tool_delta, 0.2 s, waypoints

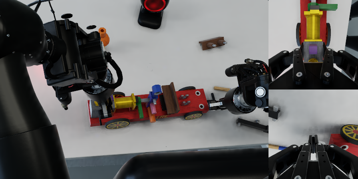R 403 850 362, -5 97 26, -98 0 -18, 8. L 57 782 321, 25 97 5, 18 0 -98, 41. Camera 883, 15 89 42, 99 -16 0

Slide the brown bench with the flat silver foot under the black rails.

R502500497500501500492 L502500496500500500459
